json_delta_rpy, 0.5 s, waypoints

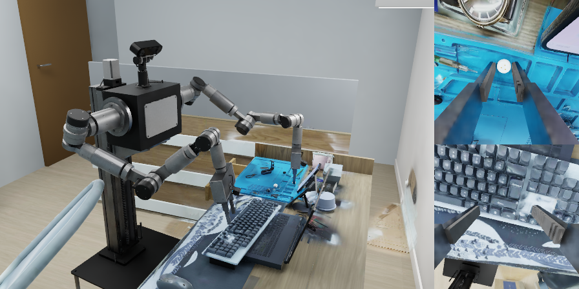R 598 -171 103, 20 6 -98, 27 -96 -1, 67. L 641 395 17, 1 0 -100, 32 -95 1, 21. Base. Camera 1152 -1228 809, -47 81 -34, 87 50 0

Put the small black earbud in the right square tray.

{"right": {"position": {"x": -0.1, "y": 0.1, "z": 0.0}, "rotation": {"roll": 0.0, "pitch": -0.6, "yaw": 0.8}, "grip": 0.73}, "left": {"rotation": {"roll": 0.2, "pitch": -0.3, "yaw": -0.8}, "grip": 0.26}, "base": {"forward": -0.1, "left": 0.0, "turn_left": 0.0}}
